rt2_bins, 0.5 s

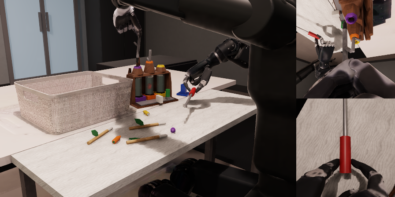R 394 -117 77, -25 47 -85, 89 46 -1, 17, tips 6 97 169, 8 139 178, -12 101 122, -23 102 122, -37 101 124. L 603 -33 279, -30 -62 -72, 91 -42 -2, 8, tips 29 115 161, 30 150 165, 30 111 106, 50 114 101, 65 118 97. Camera -250 746 357, 69 -67 -28, -70 -72 0

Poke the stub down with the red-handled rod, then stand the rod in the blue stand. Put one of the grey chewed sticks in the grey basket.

0 152 123 158 97 108 130 255 128 128 128 128 128 128 128 128 128 128 128 128 128 128 128 124 177 126 151 118 123 255 128 128 128 128 128 128 128 128 128 128 128 128 128 128 128
